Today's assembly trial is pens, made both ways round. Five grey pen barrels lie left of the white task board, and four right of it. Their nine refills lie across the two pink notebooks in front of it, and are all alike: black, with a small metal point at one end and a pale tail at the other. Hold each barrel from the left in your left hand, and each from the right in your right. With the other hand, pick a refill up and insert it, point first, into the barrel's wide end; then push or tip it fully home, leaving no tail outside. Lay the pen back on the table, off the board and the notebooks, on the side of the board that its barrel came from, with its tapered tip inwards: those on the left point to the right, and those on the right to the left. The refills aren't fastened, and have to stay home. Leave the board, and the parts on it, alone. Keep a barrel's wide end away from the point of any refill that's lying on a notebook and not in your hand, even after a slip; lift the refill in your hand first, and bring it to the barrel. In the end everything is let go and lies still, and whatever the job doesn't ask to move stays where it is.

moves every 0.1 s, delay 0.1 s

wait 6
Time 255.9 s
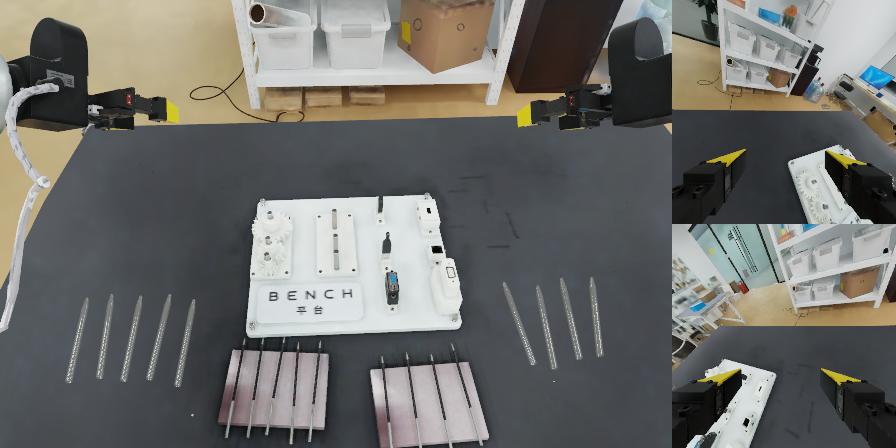C549 R571599383448565555585536538085e641506257 L439597382549564559587463468085e356521250

R503497496500497500460 L498496493499502501495
R506493491500495499460 L495492486499505501495
R508490488500487499469 L501494471497518506490
R506492485500478498488 L508501458493530510490
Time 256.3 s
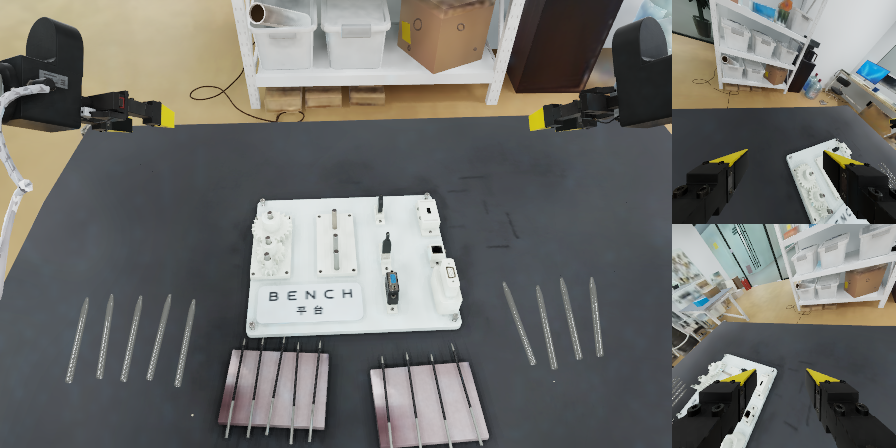C549 R571600378445568548582533548045e647508255 L440597374554568549583466457078e355519247

R506491485502467499500 L513504458495537514490
R505492486503457498500 L515506464498540516490
R504492491504455498500 L522510466501542516490
R503495496505455498500 L526511468503543515490
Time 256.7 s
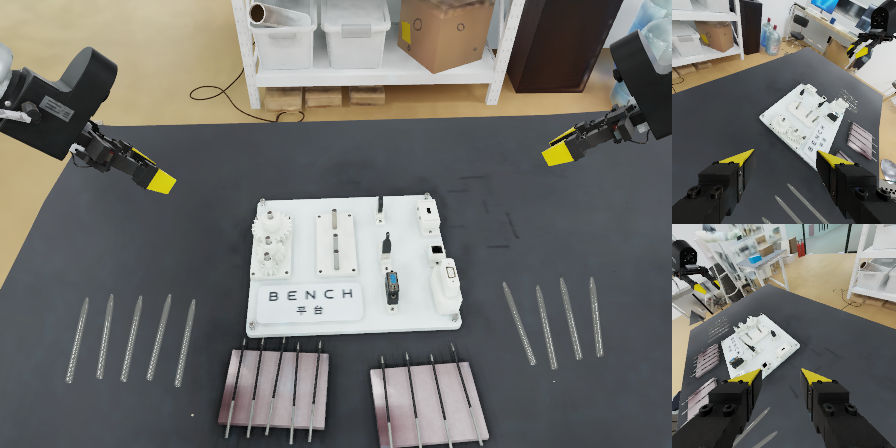C549 R572601368431572509540527588042e656517254 L447603355554583511551478417063e356517245

R499503493506453498500 L528512467504544514490
R497507493506453498500 L530513466506545513490
R495510491507453497500 L531513466507546511490
R492511489507452497500 L532514463508547510490
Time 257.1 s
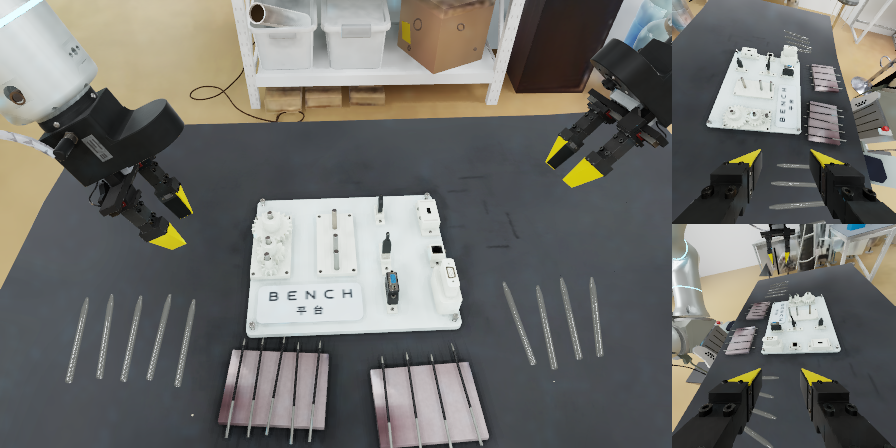C549 R574605360444576468472518594042e651523266 L456611339535593486491489401048e361518253

R487513484508452498500 L532514463509547509490
R484514481510452498500 L533514461509547508490
R484518473512452498500 L534515459510548506491
R483520467513453498500 L533517458510549505495
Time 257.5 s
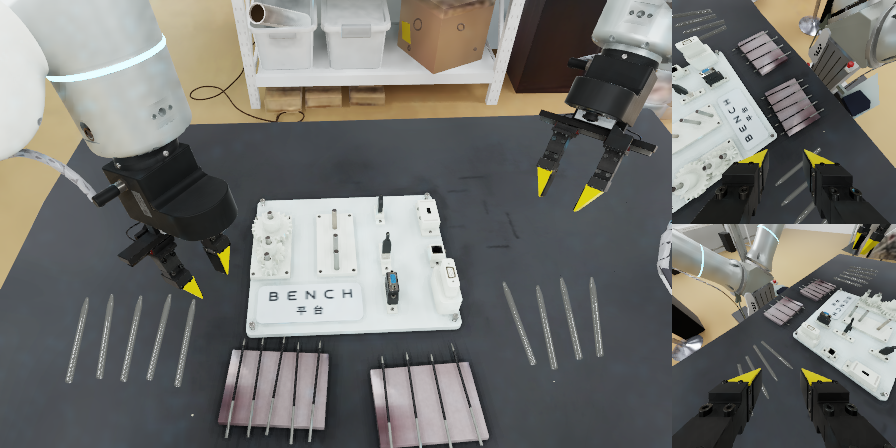C549 R572612353476585452417508555042e643525275 L465618325512598484431497428034e368518260

R483523459516458498500 L532518456510548504500
R485525455519463498500 L532518456510548503500
R489525452521472498500 L528518460509543502500
R491526451522479499500 L524519464508537500500
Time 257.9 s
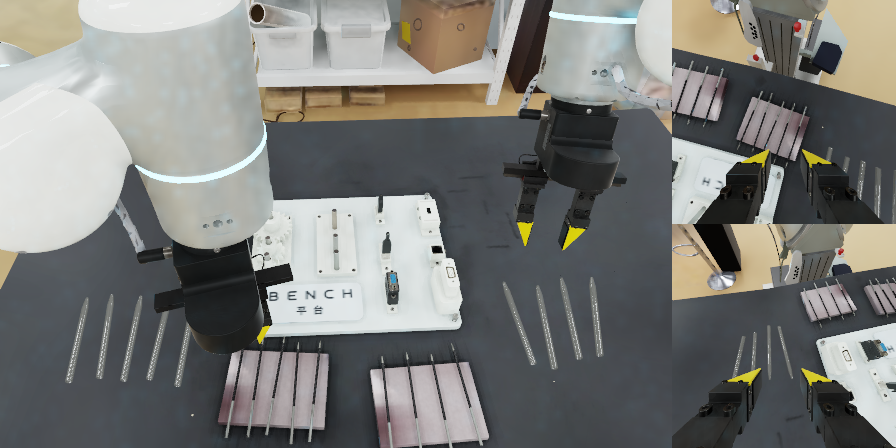C549 R565620343499596474400501510042e647522269 L476625311500600495401499486033e372518264

R496528454519485500500 L515517475505524500500
R499530456516489500500 L509515482502513500500
R502527468510493500500 L505508493501505500500
R504525476504496500500 L501504497
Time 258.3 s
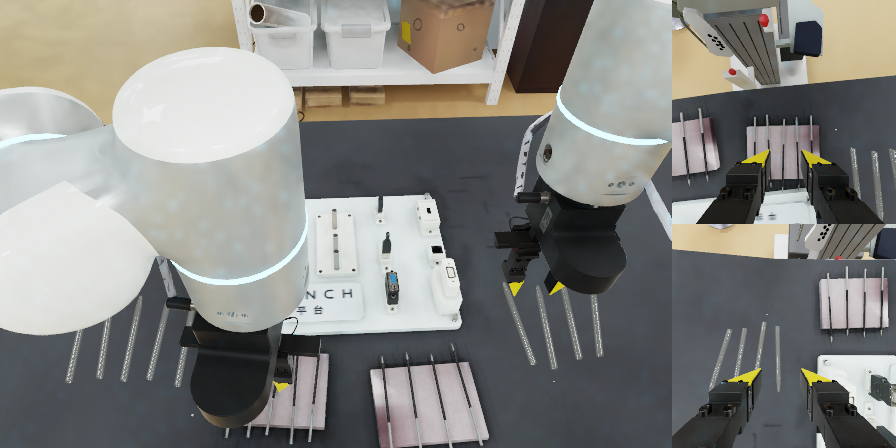C549 R562629330500600500400500493042e655519259 L480630304500600501400500509033e374519266

R505515489
R504508494
R502502499
hold
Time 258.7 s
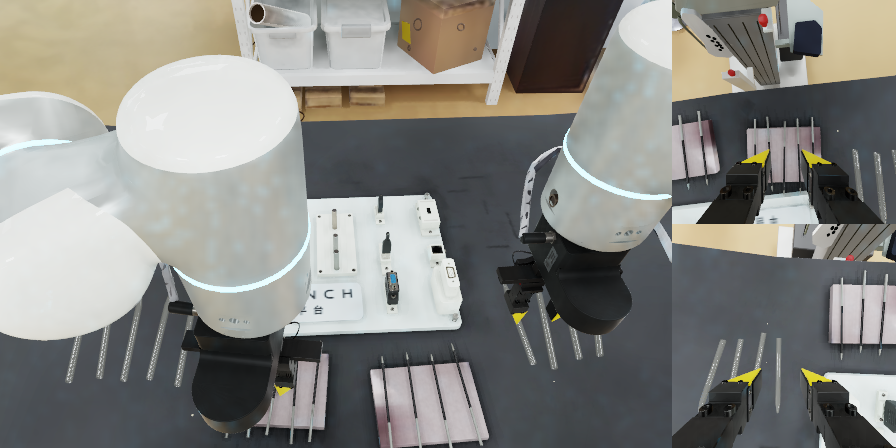C549 R563632328500600501400500492042e657520257 L480631304500600501400500509033e374519267

hold
R502506499499500500481 L501506499500500500495
R503512498499501500481 L501512499500500500495
R503524497499501499489 L501524497499500500490
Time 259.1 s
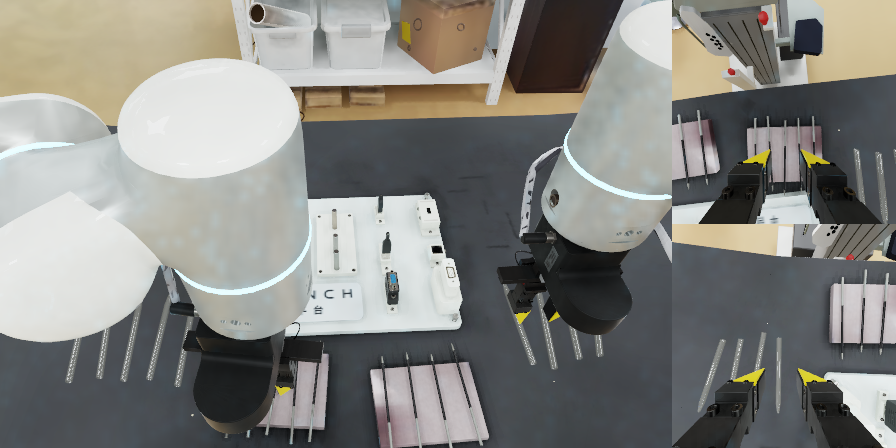C549 R564634328500600501400500493024e657520258 L481632304500600501400500509029e375520268

R504535495 L501533497499500500490
R503535493 L499532497498500500490
R504530494 L499526497498500500494
R501518497 L499515500
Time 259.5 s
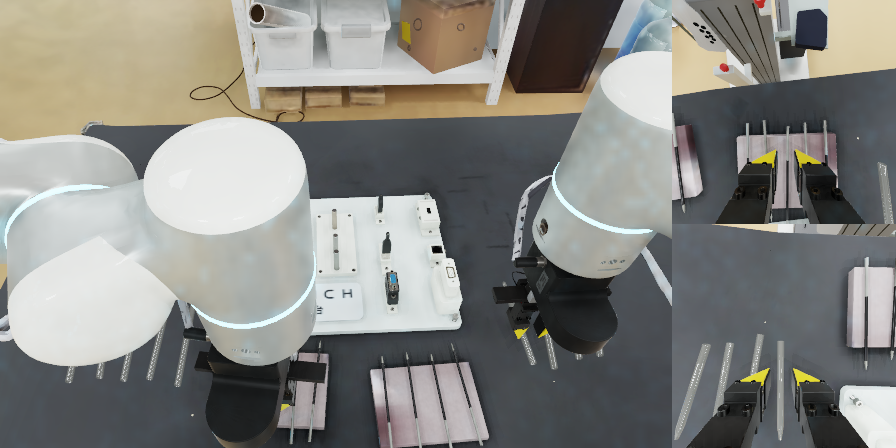C549 R564644327500600501400500493023e656523261 L481643304500600501400500510016e376524273

R501512497 L499509499
R500506498 L500504501
R500503498 L500502501
hold
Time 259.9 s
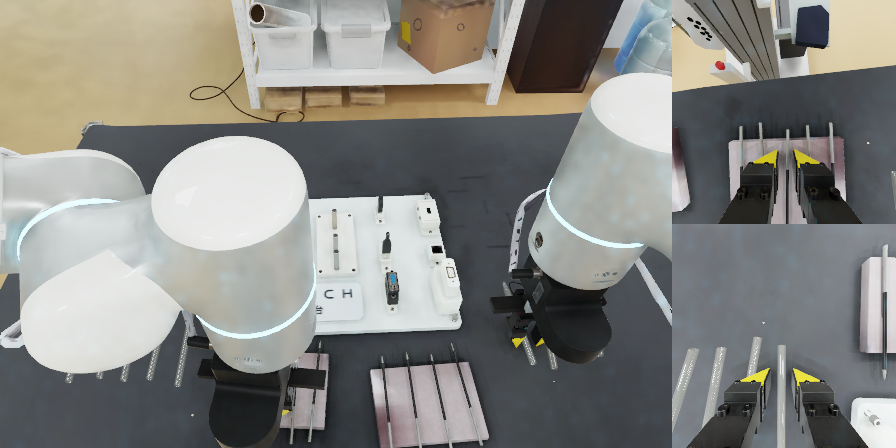C549 R565647327501600500400501493023e656524263 L481645303500600500400500510015e376526274

hold
hold
R500500500500501500476 L499500500500500500495
R500500500500501500477 L499500500500500500495
R500500500500500500489 L499500500500500500494
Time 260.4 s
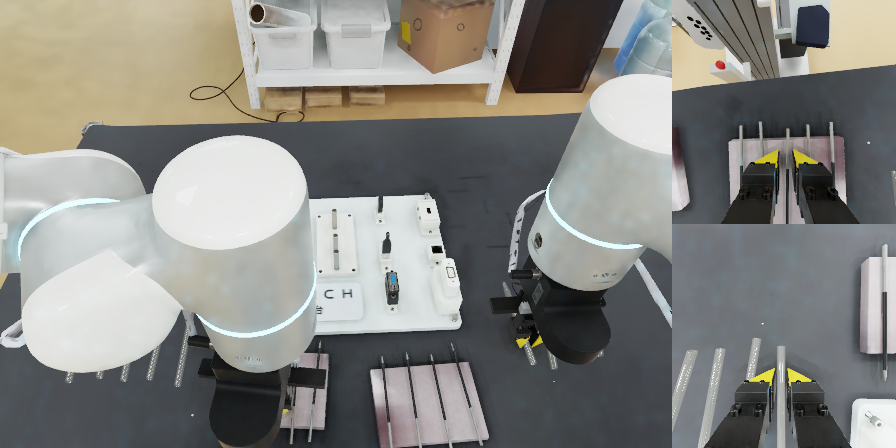C549 R565647326501600500400501494008e656524263 L481645303500600500400500510011e376526274

R500500500500500500493 L500500500500500500495
R500500500500500500493 L500500500500500500495
R500500500500500500493
hold
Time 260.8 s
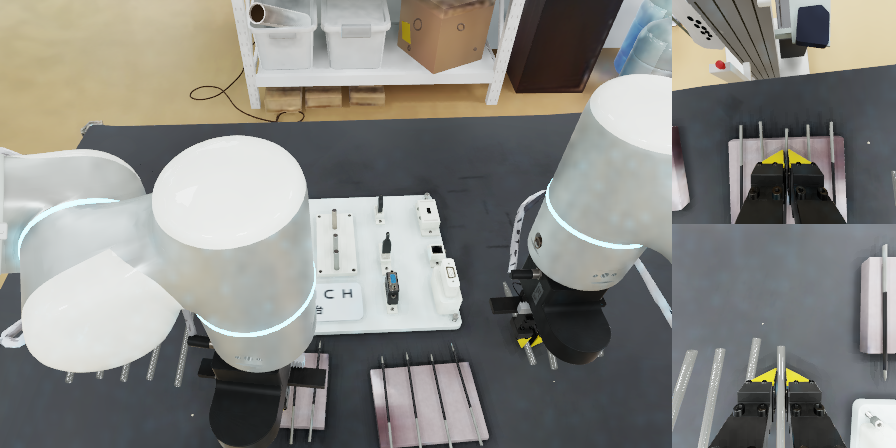C549 R565647326501600500400501494008e656524263 L481645303500600500400500510002e376526274

hold
hold
R500494500500501500493 L500497500
R499487500500502500493 L500494500
R495473500497517500493 L500481500500498500500
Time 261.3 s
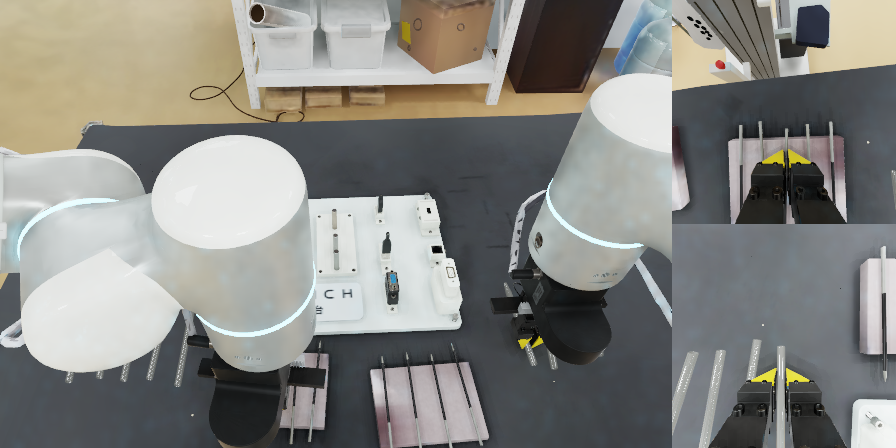C549 R565646326501600498400501495008e655523262 L481645303500600500400500509002e376525273

R489461500495530500493 L502469501500497500500
R482461505494540502493 L506450507497490500500
R479467505493547503493 L508438510494482501500
R481478504492549505493 L513440522491470499500
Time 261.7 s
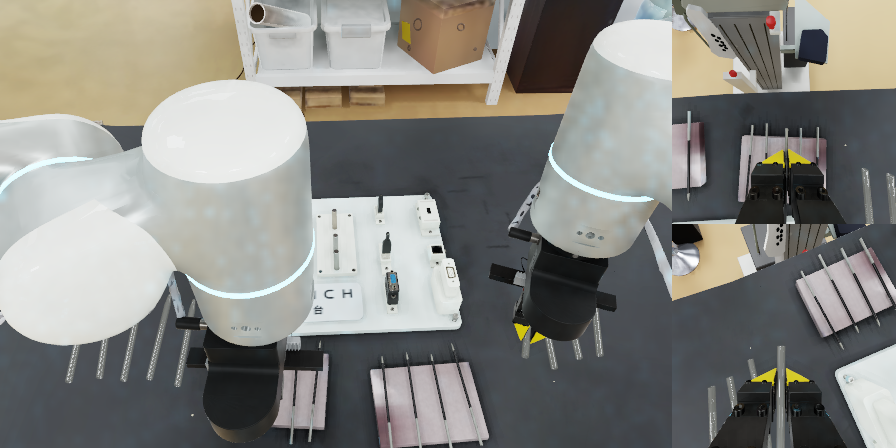C549 R560636323495599486415503552008e654519260 L481630303499600491400498494002e376521269

R482483503493549507493 L516448526488462498500
R485488501494549509493 L514463529485458495500
R487491499494549509493 L514473529485456493500
R487494494495549510493 L510481528485455492500
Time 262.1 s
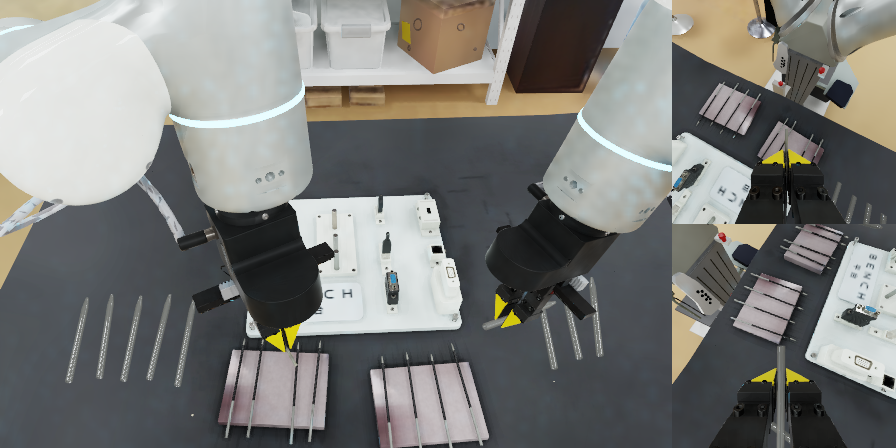C549 R552630324472595489474504596008e654516257 L488612311516596475421497439002e376518267

R485494492496549511493 L509482527486455492500
R486497488497544510493 L508481525488455491500
R487499487498540510493 L509480524489455490500
R489501486499532508493 L509480520490456490500
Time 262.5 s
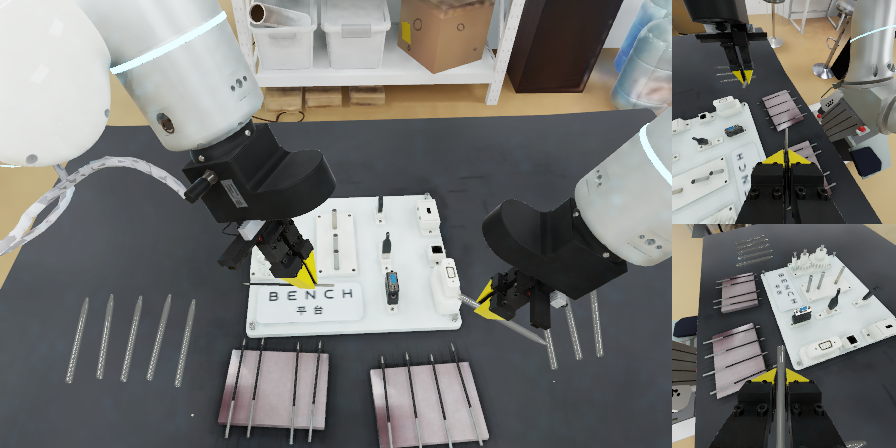C549 R542624324455588513542508590008e656514253 L494603324546587479477489403002e371519264

R494506487498526506493 L510481519490457490500
R495505493499525506493 L512479517490457490500
R497504498500524506493e515519506 L513479517491457489500
R492501502501525508493 L514478517492459487500
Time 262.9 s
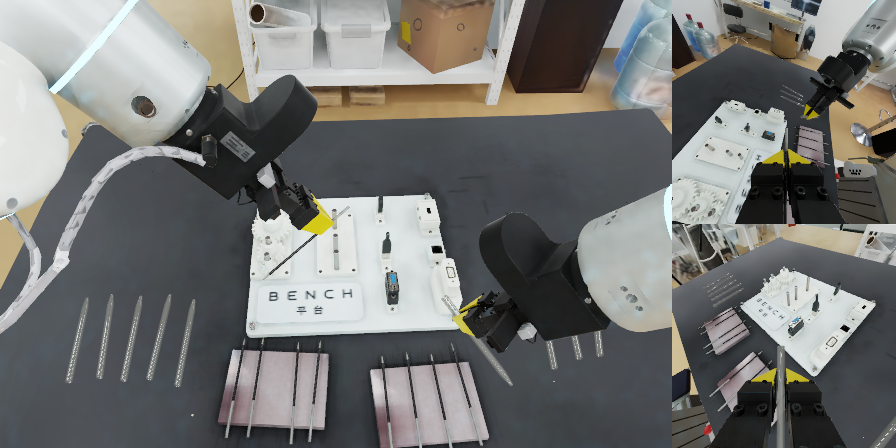C549 R537624318454584529571515569008e657517254 L499593336565576507540475412002e368517259

R484493504502527511493 L517478516492460486500
R465483498502522519493 L519486513494462485500
R452476493503517526493 L523493509497465486500
R451478494503506524493 L524513495498478491500
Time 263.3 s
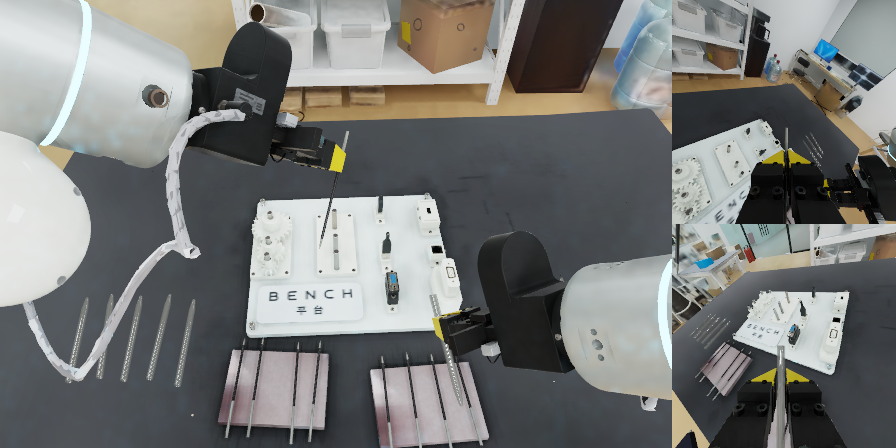C549 R525619316448571548585535541008e663530259 L504583346567561543574453452002e374513260

R452480496502498521493 L524525487500488497500
R466488501501499513493e508555524 L516527487499494499500
R477494503500500506493e505542517 L512522487
R487495498499500504493 L505512494
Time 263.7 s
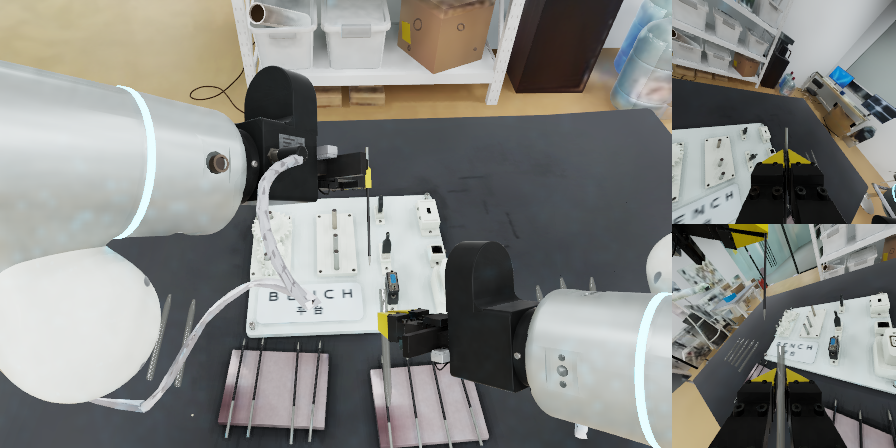C549 R512615316436559549577548542008e666546268 L510591343564558551577450460002e387509265

R494496497 L503504497
R499498501 L502500498
R500499502 L502499499
R500498502 L502500499
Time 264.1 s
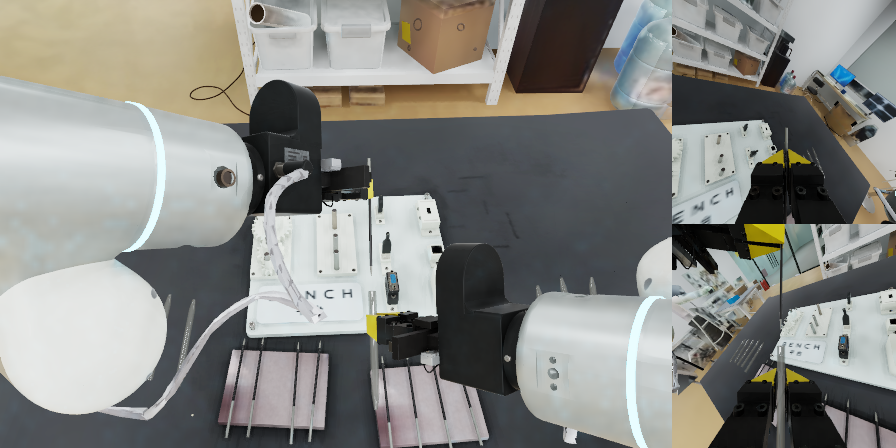C549 R510615314434558548576550543008e666551269 L510592342563559550577451460002e389510266

R500498502 L502500499
R501499502 L502499499
hold
hold
hold
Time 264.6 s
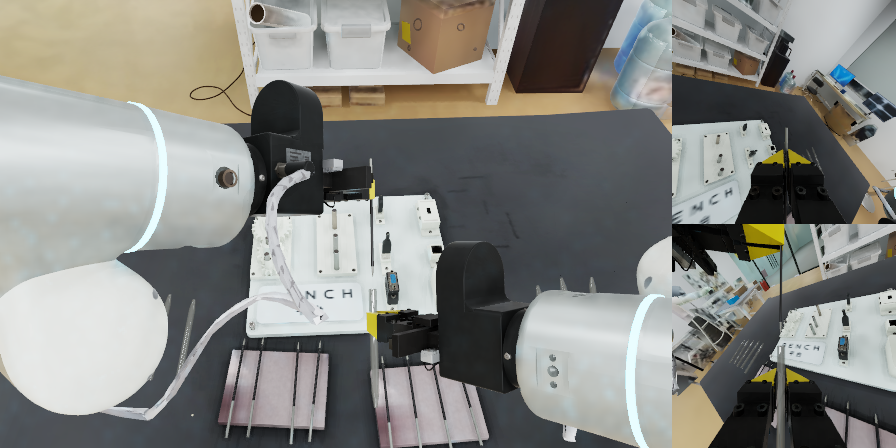C549 R510614315435558548576550543008e666551269 L510592342564559550577451460002e389510266

hold
L500503497
L499506494
L499508493
L499508494
L499506495
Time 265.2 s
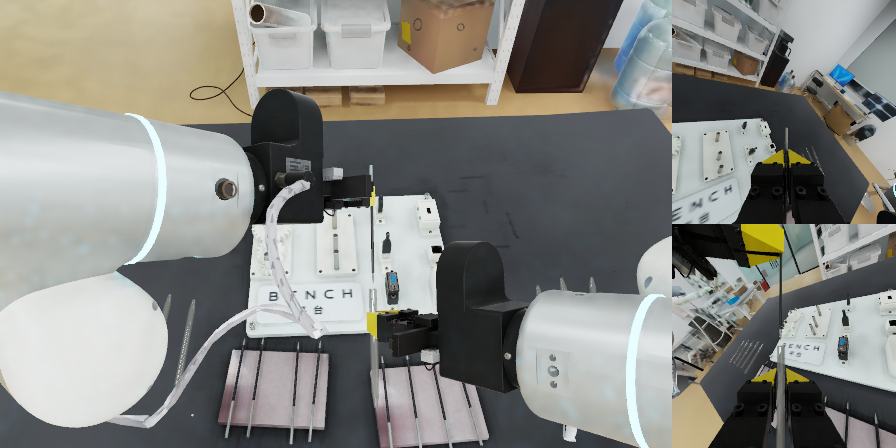C549 R510614315435558548576550543008e666551269 L511593340564558550577450460002e389510266

L500506495
L500505496
L500504496
L499504497
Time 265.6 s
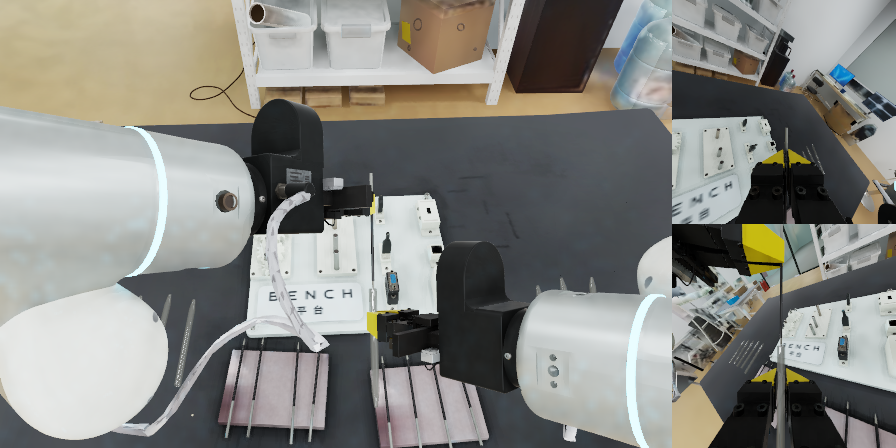C549 R510614315435558548576550543008e667551269 L511595339564558550577450460002e390510267

L500504497
L500505496
L499505495
L499504496
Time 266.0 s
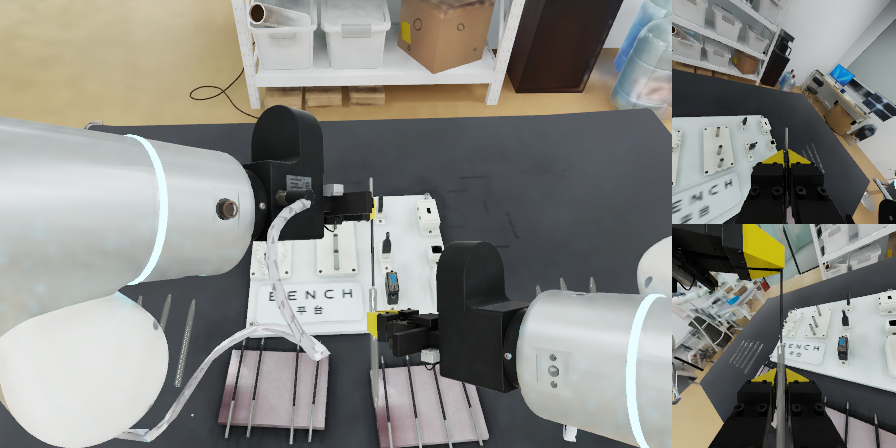C549 R510614315435558548576550543008e667551269 L511596338564558550577450460002e390510267

L499503498
hold
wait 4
L501506493
L501512486
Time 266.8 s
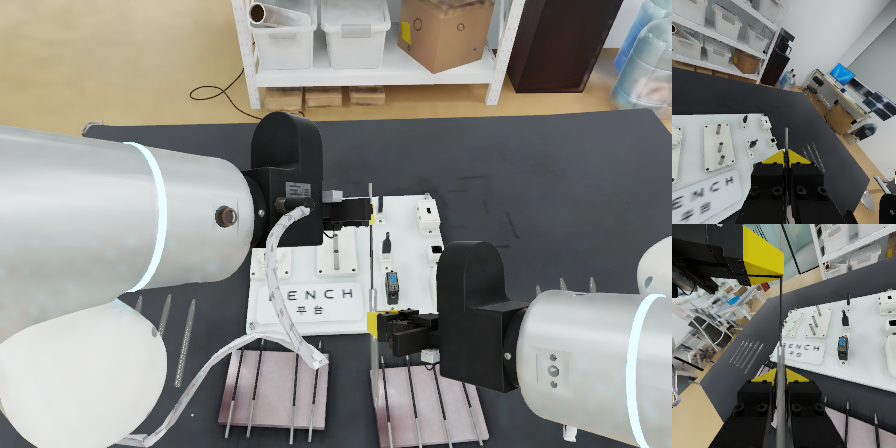C549 R510614315435558548576550543008e667551269 L510596337564558551577450460002e392510268

L501520476
L501523473
L501523475
L501521478
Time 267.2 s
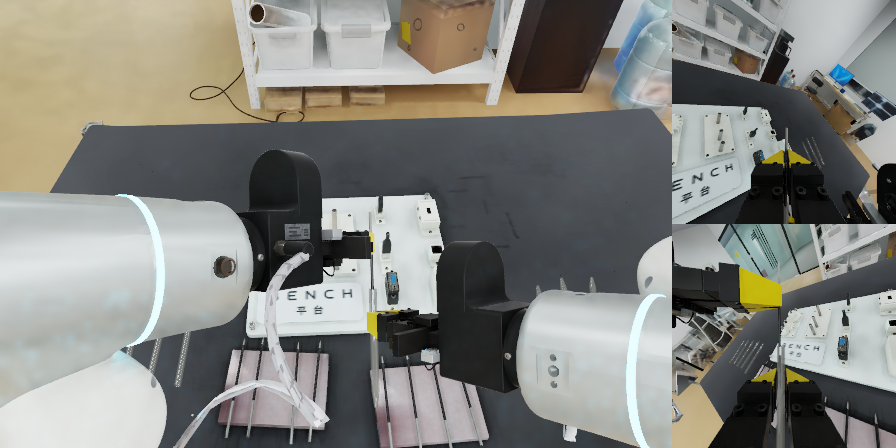C549 R510614315435558548576550543008e667551269 L511603328564558551577450460002e395511270

L501513488
L501507494
hold
hold
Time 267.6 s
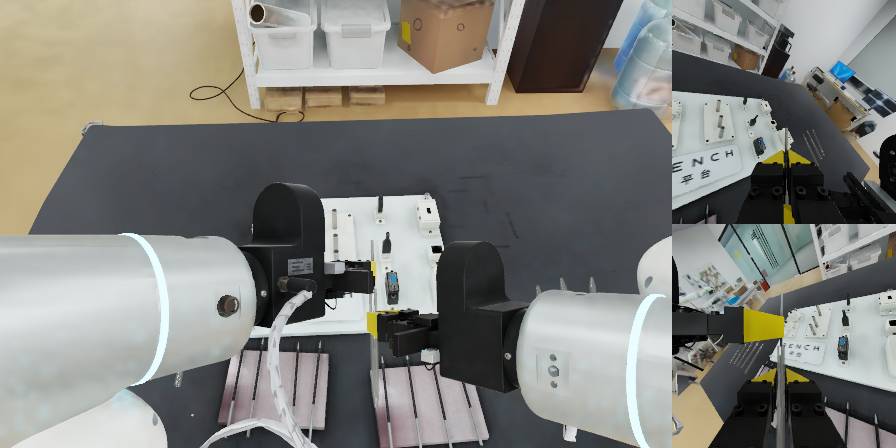C549 R510614315435558548576550543008e667551269 L511606325564559550577451460002e398512271

hold
L500500500500500500513
L500500500500500500513
L493496496499500501509
Re505513499 L487492491
R509500501499502499493e511512492 L473500484492503507500
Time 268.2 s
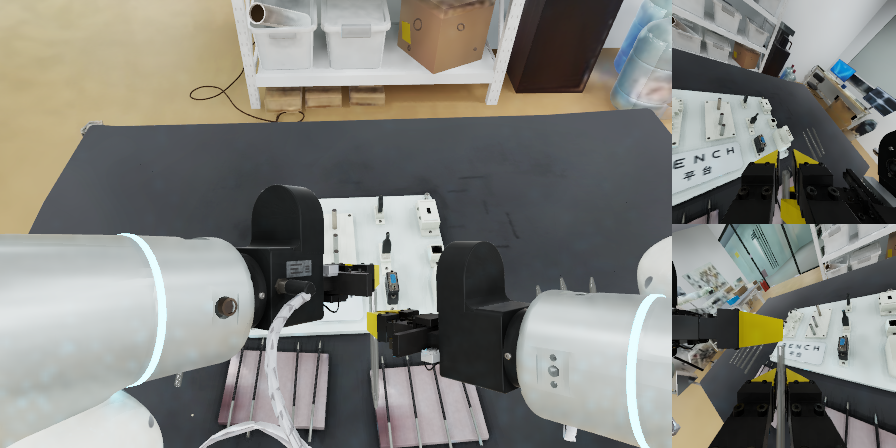C549 R511614316435558549576548543008e668551268 L509605323563560549577451460014e394510267

R517501499496503500493 L463513477485506513500
R535503511489515497493 L459512484487517517500
R549506524482527493493 L463516487489529519500
R551504527477533492493 L468510499494537517500
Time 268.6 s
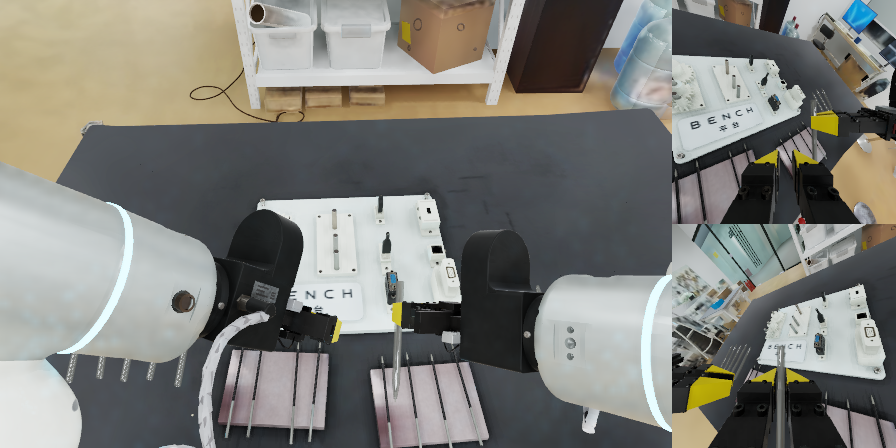C549 R523617322449569551584552515008e670546262 L496618309552584515575462446014e380505255

R546503527475536493493 L473507504498543516500
R543501530476536494493 L480506507502545513500
R540499532477536496493 L484506508505547511500
R541496538479536498493 L488508504507549510500
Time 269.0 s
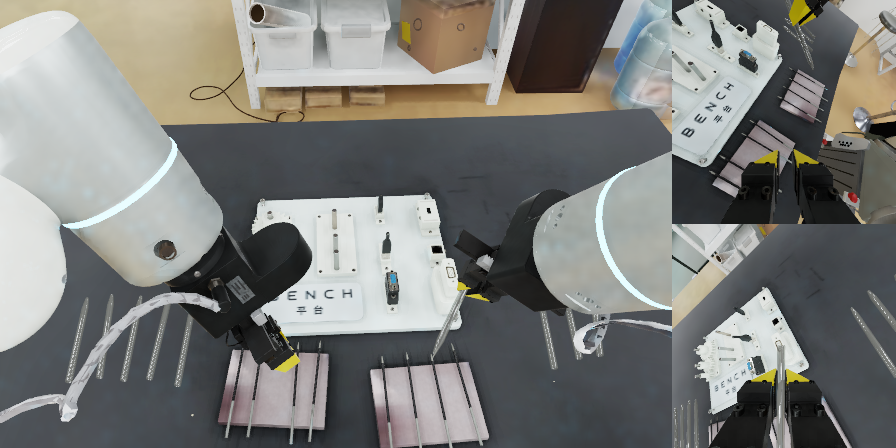C549 R544622334481591537577537448008e666532257 L485624306532593484529474408014e376507254

R542496543481536499493 L491508503508550509500
R545498546482538499493 L494507502509550507500
R546500547483538499493 L496506501509551505500
R541509545485533500493 L496507498509551503500
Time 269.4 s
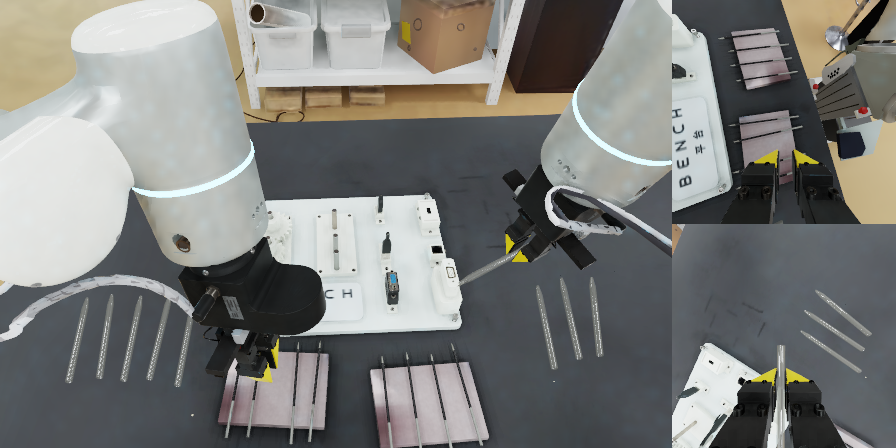C549 R564623349498599515535515408008e662529261 L479628305507598481459485410014e382508260

R539519541487530501493 L496507497509551501500
R529541528490521500493e487511523 L495508495509551499500
R520556519493512500493e488514523 L494510493508550498500
R511555504495505499493 L493512492506544497500
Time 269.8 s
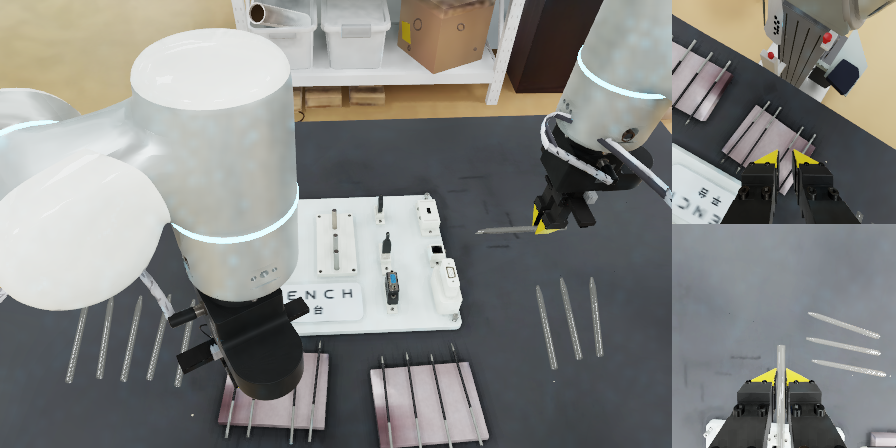C549 R575635362499600504503504400008e658533268 L477632305497600494407495463014e383509262

R506544498496502499493 L493512493505539496500
R502526496 L495511495503525497500
R500516496 L496511495501513498500
R500508498 L498506499501506499500
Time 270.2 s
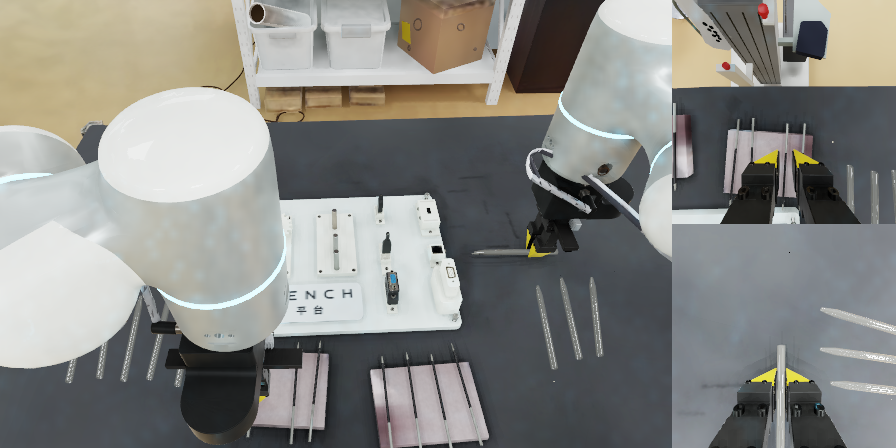C549 R576646362500600501501501400008e656536272 L475637303500600500400500503014e379511262

R500505498 L499503499
R500504498
R500503497
R500503497
R500502498
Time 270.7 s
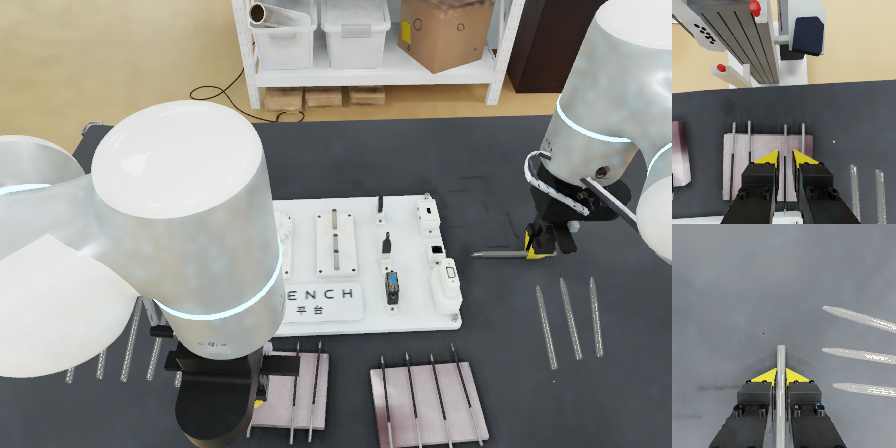C549 R576646362500600501501501400008e656537273 L475638303500600500400500504014e379512262

R500502498
hold
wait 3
R500500500500500500516
R500500500500500500516
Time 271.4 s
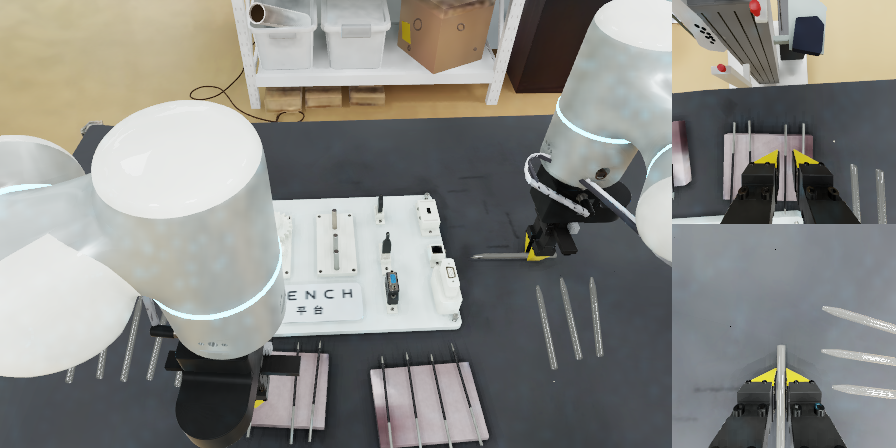C549 R576647362500600500502500400010e656537273 L475638303500600501400500504014e379512262

R500491499500498500512
R500483498500496500500
R498472496501479501500
R496466493502462501500
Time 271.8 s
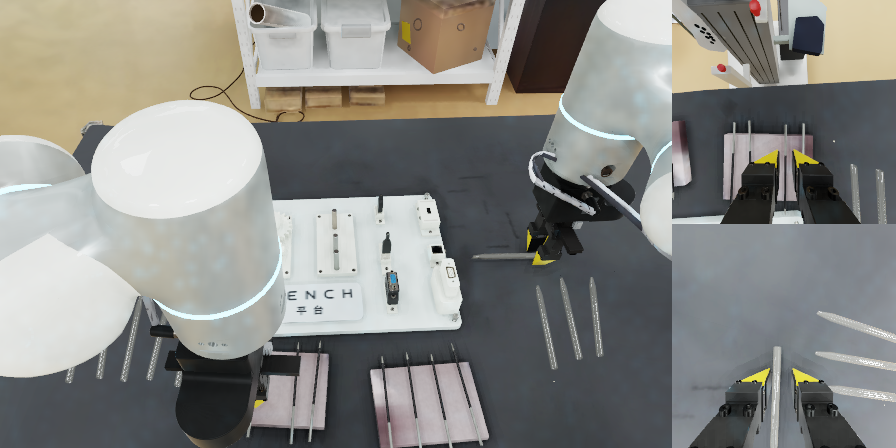C549 R577643360500600499517499402022e657535271 L475638303500600501400500504014e379512262

R496473489502455501500
R497484487501452501500e505490488
R498494484500451500500e503492491
R499497485501450500500
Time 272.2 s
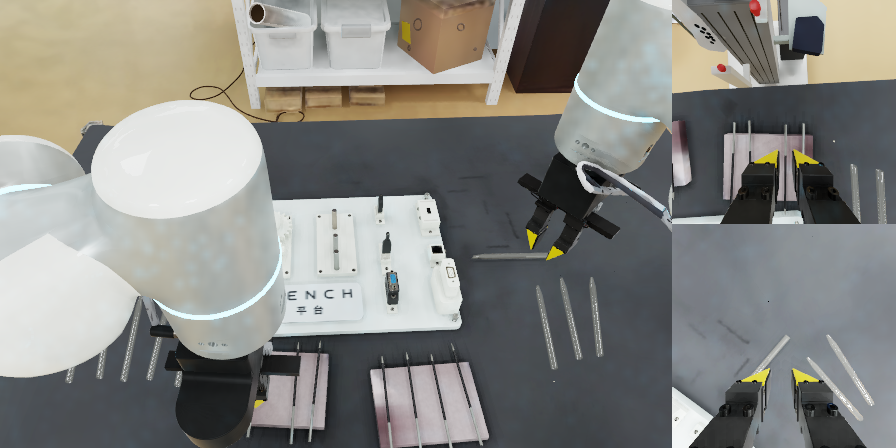C549 R576636355500600500579500438022e659533267 L475638303500600501400500504014e379512262

R498498485501450500500
R498498484500451500500
R498498484500451500500
R498498484500450500500e503494492
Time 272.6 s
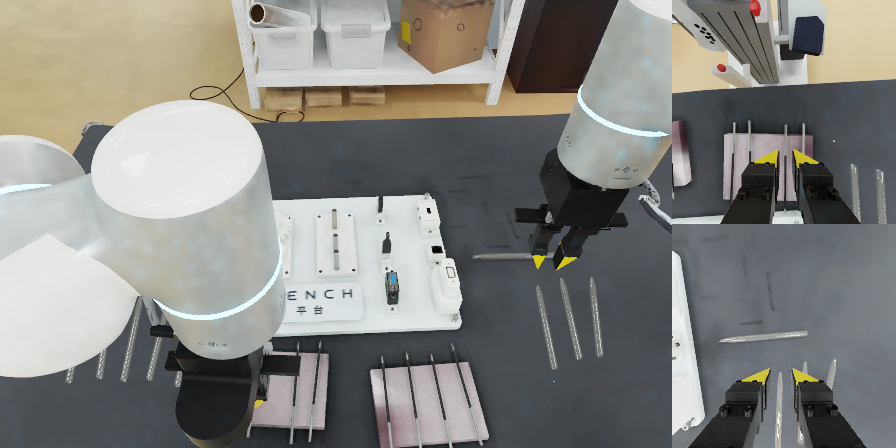C549 R575636349500600500599500511022e661532264 L475638303500600501400500504014e379512262

R498498484500450500500e502492491
R499498484501451500500
R498498485501451500500
R498499484500450500500
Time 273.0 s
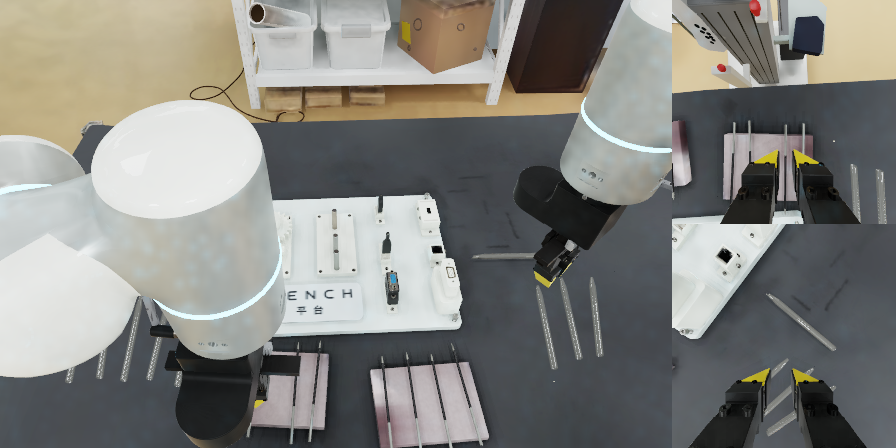C549 R574636342500600500563500577022e663531261 L475638303500600501400500504014e379512262

R498499484500450500500
R498498484500451501500e503494491
R499498484500451500500e502493490
R500498485501451499500
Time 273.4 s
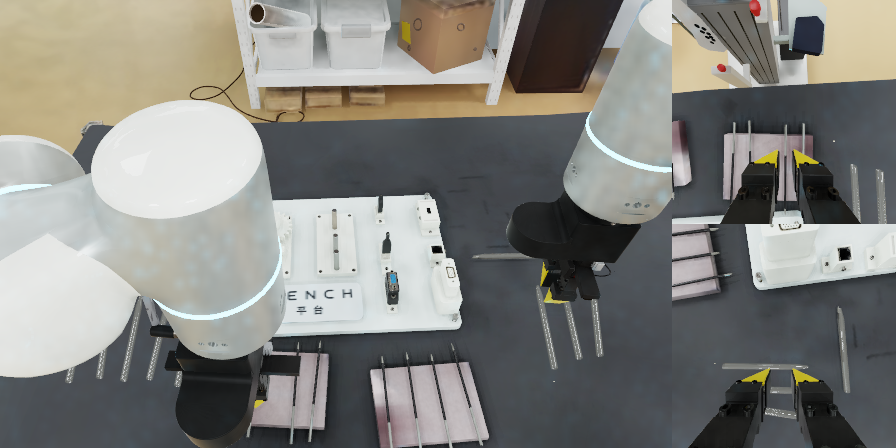C549 R574636336500600499491501600022e665531259 L475638303500600501400500504014e379512262

R498499484500450500500
R498499483500450500500
R499499484500451500500
R499500483500450500500e503494490
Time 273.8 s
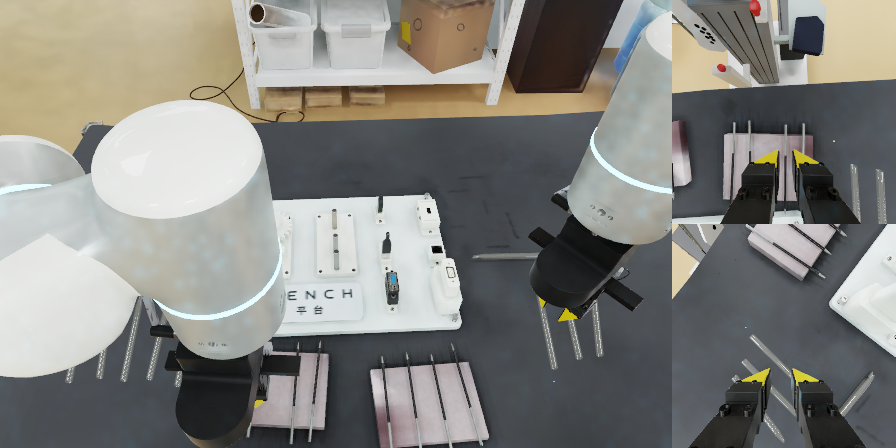C549 R573636330501600499424501565022e666530256 L475638303500600501400500504014e379512262

R499502486500457501500e502494491
R500504487500463500500
R500507492501476500500
R500509494501487500500
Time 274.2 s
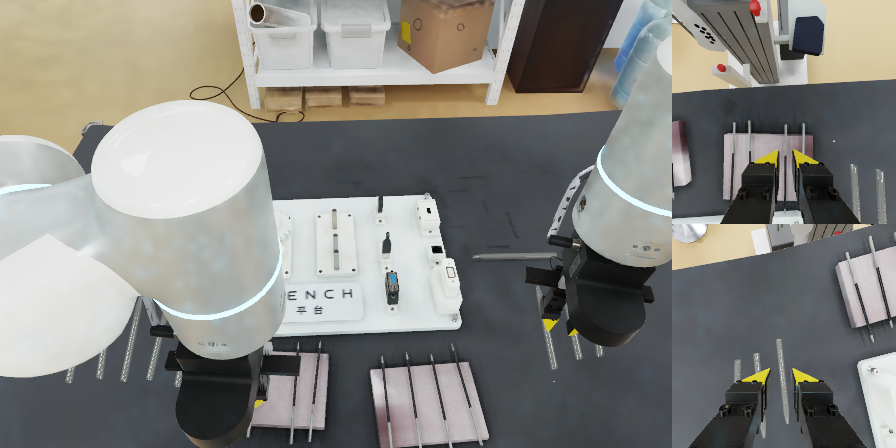C549 R572638325500600500401500516022e667530254 L475638303500600501400500504014e379512262

R501506497500494500500
R501503498
hold
hold
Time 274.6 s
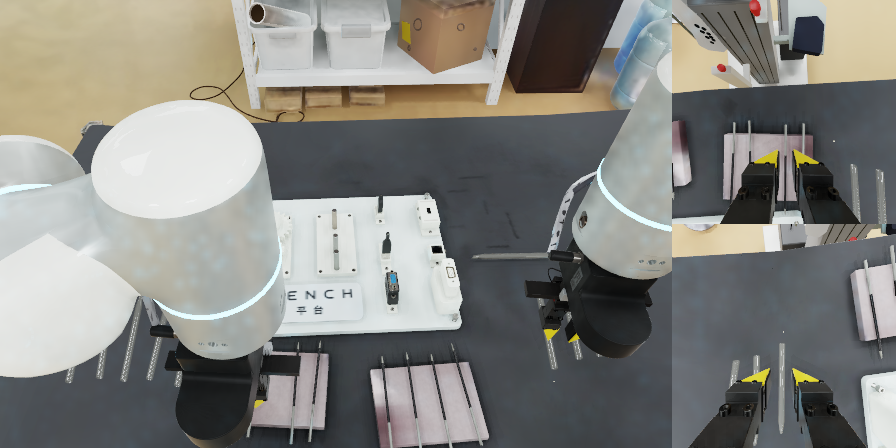C549 R573639324500600500401500511022e668531254 L475638303500600501400500504014e379512263

hold
R500506501 L500505500
R500512501 L500511500
R501519500 L499518499499499500500
R501522499 L498521499
R501517498 L497517499
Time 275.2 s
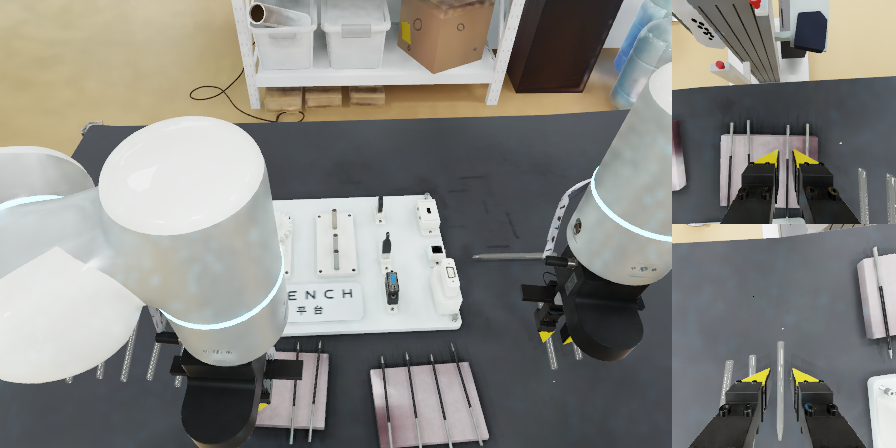C549 R572644326500600501401500511022e668532255 L475643303500600501400500504014e379514265

R501512497 L498511499
R500505499 L499505500
R500502499 L499503500
hold
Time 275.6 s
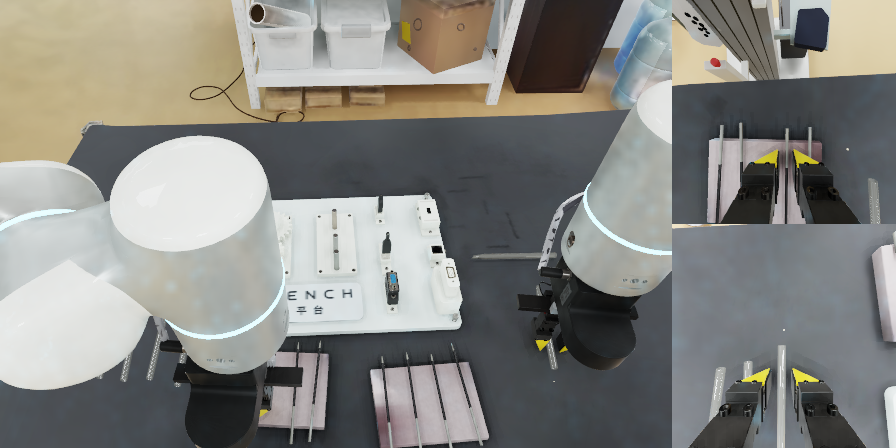C549 R573647325500600500401500511022e668534257 L475645303500600500400500504014e380515267

hold
hold
hold
hold
R500500500500501500478 L500500500500500500495
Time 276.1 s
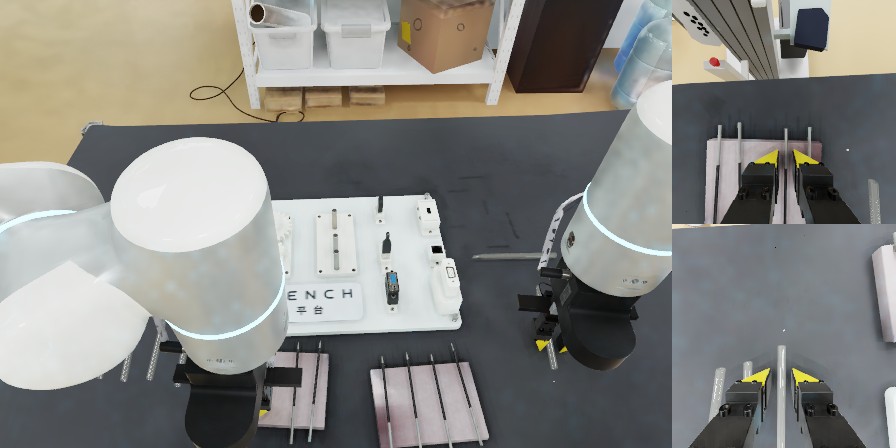C549 R573647325500600500401500511022e668534257 L475645303500600500400500503014e380515267

R500500500500501500478 L500500500500500500495
R500500500500500500490 L500500500500500500495
R500500500500500500493 L500500500500500500495
R500500500500500500493 L500500500500500500495
